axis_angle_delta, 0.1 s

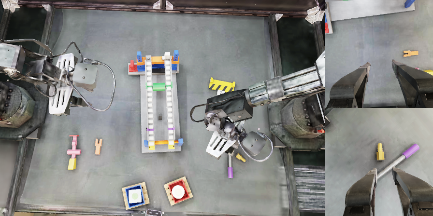R -110 -238 41, -35 -47 -81, -81 58 2, 23. L 2 188 173, 0 -40 -91, -100 -1 1, 35. Camera -209 -11 784, 29 0 -96, 3 -100 1

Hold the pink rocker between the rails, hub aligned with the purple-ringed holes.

right position: -0.4 -1.0 -1.2; rotation: -0.87 0.01 -0.49 0.9; gripper: 2.3
left position: 0.0 0.0 0.0; gripper: 3.5
